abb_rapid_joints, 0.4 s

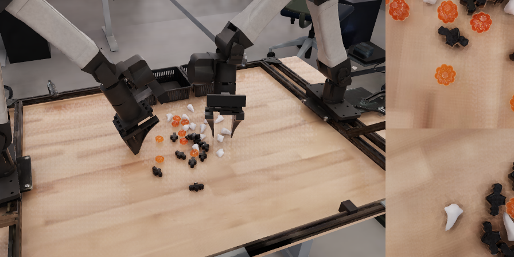R joints 4 115 71 -38 -21 -67, -13 -92 22, -36 15 -92, 39 92 -1, 47. L joints -1 99 47 -16 0 0, 26 152 16, 3 -37 -93, -100 -9 0, 44. Camera -727 264 595, 77 -29 -57, -35 -94 0
T_ROB_R: MoveAbsJ [4.3,114.5,71.2,-38.2,-21.3,-67.1], vmax, fine, tool0;
T_ROB_R: g_MoveTo 46.6;
T_ROB_L: MoveAbsJ [-0.6,98.9,47.3,-16.4,0.2,-0.2], vmax, fine, tool0;
T_ROB_L: g_MoveTo 44.4;

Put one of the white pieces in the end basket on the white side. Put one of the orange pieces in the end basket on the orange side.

T_ROB_R: MoveAbsJ [4.1,114.9,70.8,-36.9,-21.8,-66.7], vmax, fine, tool0;
T_ROB_R: g_MoveTo 46.3;
T_ROB_L: MoveAbsJ [-0.5,98.9,47.1,-14.9,0.4,-0.1], vmax, fine, tool0;
T_ROB_L: g_MoveTo 44.3;
